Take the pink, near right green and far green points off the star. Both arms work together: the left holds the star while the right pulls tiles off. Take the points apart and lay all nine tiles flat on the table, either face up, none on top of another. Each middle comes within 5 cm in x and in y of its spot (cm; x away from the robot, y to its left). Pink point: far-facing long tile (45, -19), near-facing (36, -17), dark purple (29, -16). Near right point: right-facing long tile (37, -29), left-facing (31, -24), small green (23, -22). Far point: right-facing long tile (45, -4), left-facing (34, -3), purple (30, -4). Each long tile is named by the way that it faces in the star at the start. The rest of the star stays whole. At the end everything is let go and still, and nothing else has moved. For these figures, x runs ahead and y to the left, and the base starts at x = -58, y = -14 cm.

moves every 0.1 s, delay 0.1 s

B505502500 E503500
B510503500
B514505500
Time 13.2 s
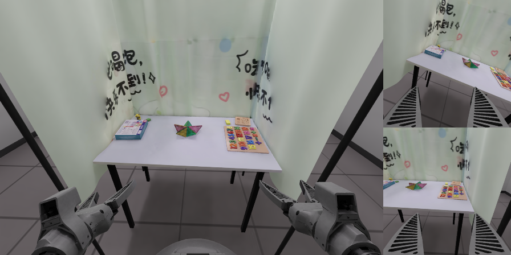C530 R571603338503535594600498498119e550565176 L437606334499537593594469513119e457564174 E500530

B518506499
B520507499
B521508499
B522508499
B522508499
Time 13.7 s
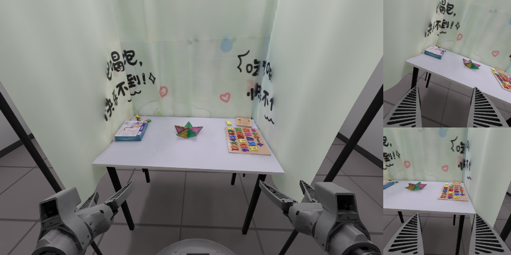C530 R568599341503535594600498498119e547561178 L434602337499537593594469513119e453560177 E500530

B522508500
B522508500
B522508499
B521508499
B521508499
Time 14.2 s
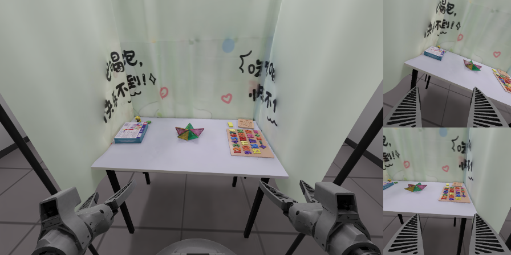C530 R574603334503535594600498498119e553566170 L440606329499537593594469513119e460564169 E500530

B521508499
B521508499
B522508499
B522508499
B522508499
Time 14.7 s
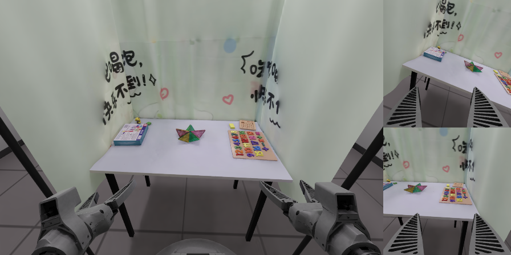C530 R572603340503535594600498497119e550565177 L438605336500537593594469512119e457563176 E500530

B522508499
B522508499
B522508499
B522508499
B521508499
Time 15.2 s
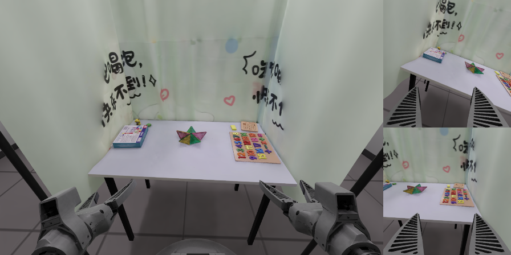C530 R572602341502535594600498499119e551564178 L437604336499537593594469513119e458562175 E500530

B521508499
B521508499
B521508499
B522508499
B522508499
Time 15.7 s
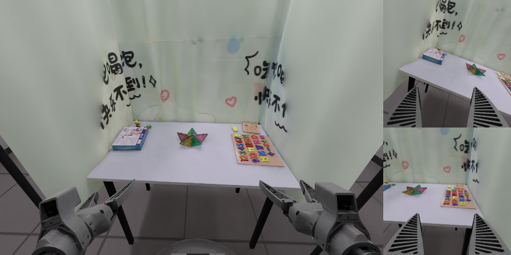C530 R569605340503535594600498498119e548567177 L434608335499537593594469513119e454566175 E500530

B522508499
B522508499
B522508499
B522508499
B521508499
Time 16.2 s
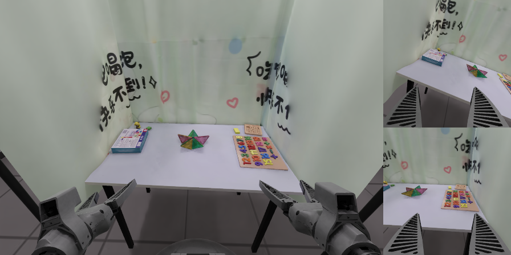C530 R575601337503535594600498498119e554564174 L441604333499537593594469513119e461562172 E500530

B521508499
B521508499
B522508499
B522508499
B522508499
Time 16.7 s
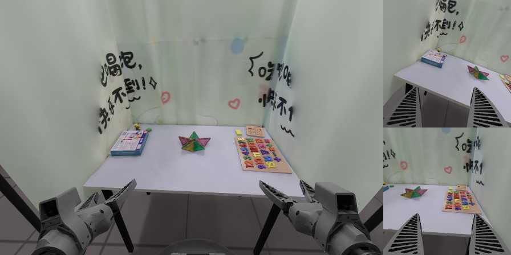C530 R572601345503535594600498498119e551563182 L438603340499537593594469513119e458561180 E500530

B522508499
B522508499
B521508499
B521508498
B521508499
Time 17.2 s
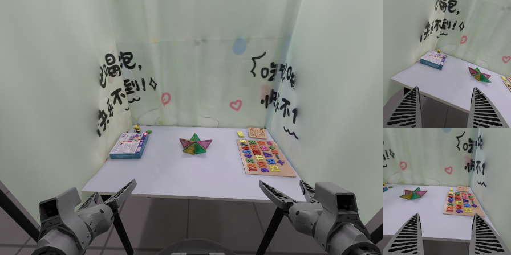C530 R568603342503535594600498498119e547565179 L434605338499537593594469513119e453564177 E500530

B522508499
B522508499
B522508499
B522508499
B522508499
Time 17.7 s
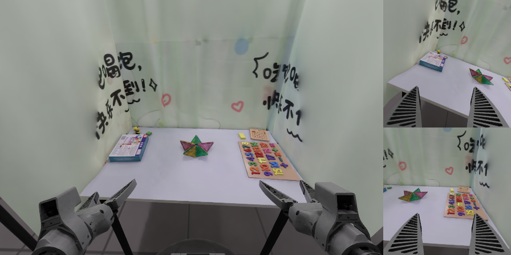C530 R570603338503535594600498498119e549565175 L436606334499537593594469513119e456564174 E500530

B521508499
B521508499
B521508498
B521508499
B522508499
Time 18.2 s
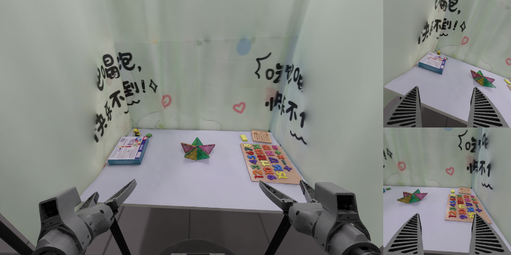C528 R571598340503535594600498497119e549560177 L436601337500537593594469512119e455559176 E500530

B522508499
B522508499
B522508499
B522508499
B522508499
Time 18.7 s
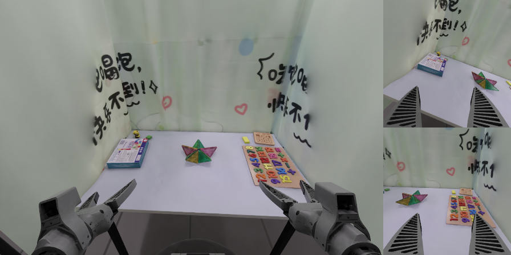C530 R573603338503535594600498498119e552565175 L439605334499537593594469513119e459563173 E500530

B521508499
B521508499
B521508499
B521508499
B522508499
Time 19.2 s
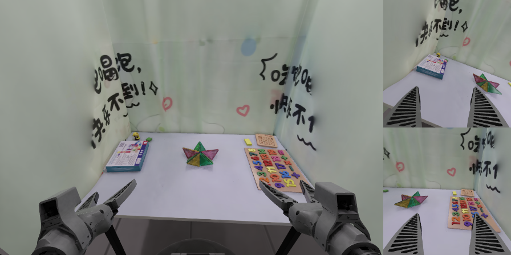C529 R567602343503535594600498498119e545565180 L433605339499537593594469513119e452563179 E500530

B522508499
B522508499
B522508498
B522508499
B522508499
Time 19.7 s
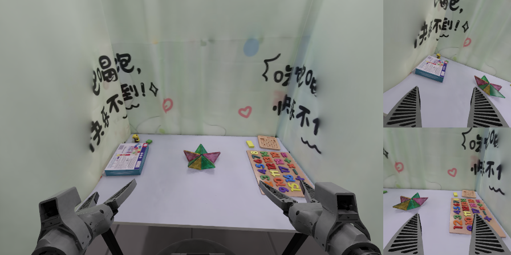C530 R571601337503535594600498498119e549564174 L436604333499537593594469513119e456562172 E500530

B521508499
B521508499
B521508499
B521508499
B522508499
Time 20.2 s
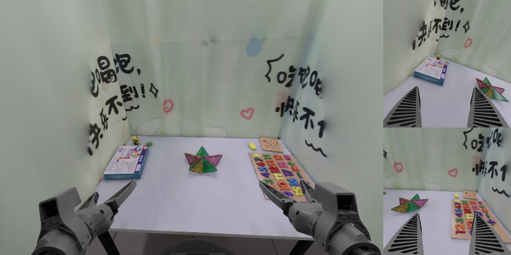C529 R573603337503535594600498498119e552565174 L439605333499537593594469513119e459563172 E500530

B522508499
B522508499
B522508499
B522508499
B521508498
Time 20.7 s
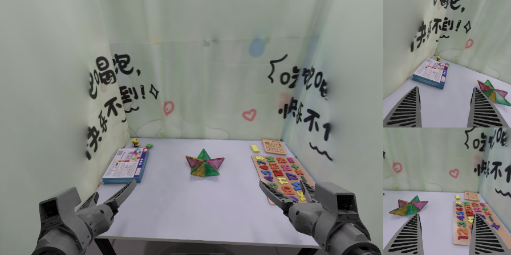C530 R571603338503535594600498497119e548566176 L436606335500537593594469512119e455564175 E500530

B521508498
B521508499
B521508499
B522508499
B522508499
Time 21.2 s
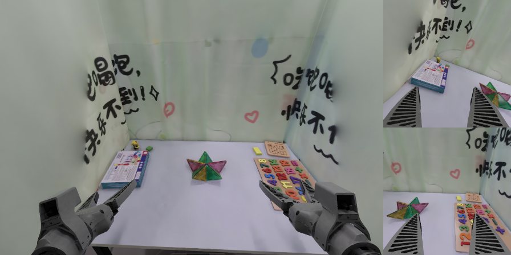C531 R571607336503535594600498497119e549570173 L437610333500537593594469512119e456568172 E500530

B522508499
B522508499
B522508499
B522508499
B521508499
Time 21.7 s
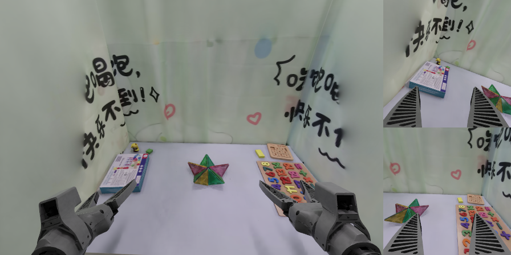C530 R571603339503535594600498498119e549565176 L437606335499537593594469513119e456564174 E500530

B521508499
B521508499
B521508499
B522508499
B522508499
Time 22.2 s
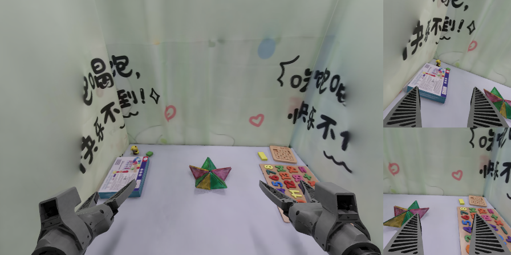C530 R571602341503535594600498498119e550564178 L437605337499537593594469513119e457563177 E500530

B522508499
B517507499
B512505499
B508504499
B505502500
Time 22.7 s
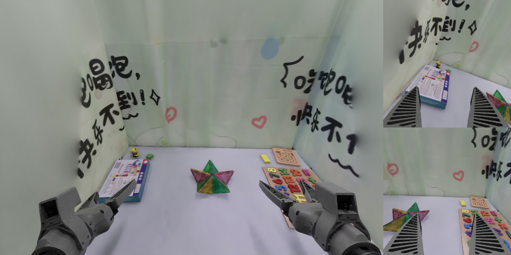C530 R573600337503535594600498498119e552562174 L438603333499537593594469513119e459561172 E500530

hold
hold
hold
hold
R495506502498497504460 L514503505500503502460
R490512503497493509460 L529505509500507503460
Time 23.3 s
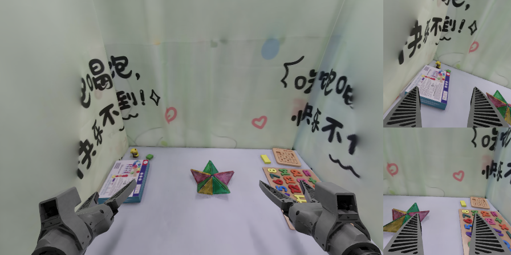C530 R572601337500536593600500500099e553564175 L440603333500537593595470512100e456562172 E500530

R490511504497493509460 L531506510500508504460e464510504
R490513504497493509460 L531506510500508504460e460512506
R488514505496493510460e516525517 L536506511501509504460
R490513505496493509473e518523516 L532506511501508504478
R489512505497492509488 L531506511500508504494
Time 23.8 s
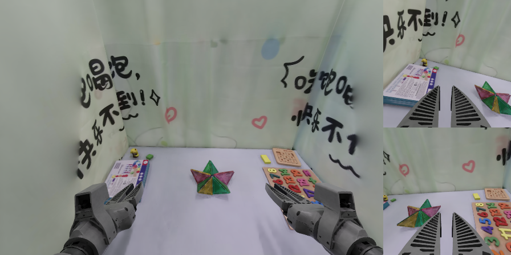C530 R567606338484540590598515511022e557574181 L455605338509536593597475500024e445567175 E500530

R488513505497492510500 L533507511500508504500
R489513505496493509500 L530506510500507504500
R489512505496493509500 L530507511500508505500
R488513505497492510500 L533507512500508505500
R490512505497493509500 L531506511501507504500
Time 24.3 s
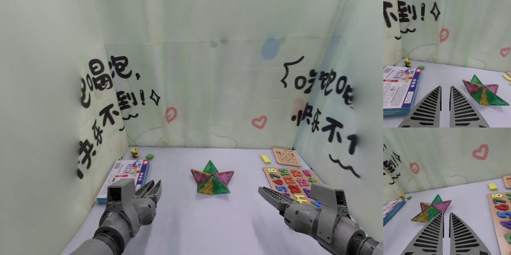C530 R560613340463541584591534523013e565585192 L472609343520538590597482486020e438577185 E500530

R491512505496493509500 L530506511501508504500
R489513505496492510500 L532507511500508505500
R490512505497493509500 L530506511500508504500
R491512505497493509500 L529506512501507504500
R489512504496492510500 L533506512501508505500
